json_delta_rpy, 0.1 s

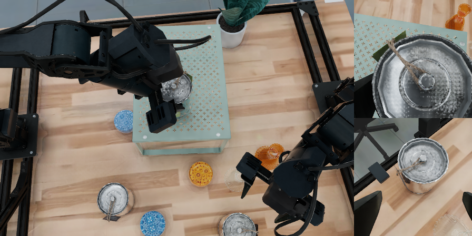R -249 -154 130, -45 42 -79, 67 74 1, 80. L -8 10 243, 6 -61 -79, -99 -12 1, 74. Camera -263 24 775, 35 -2 -94, -10 -99 -2

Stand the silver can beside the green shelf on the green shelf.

{"left": {"position": {"x": -1.7, "y": -3.5, "z": -1.3}, "rotation": {"roll": 0.1, "pitch": 0.5, "yaw": 0.6}, "grip": 0.41}}
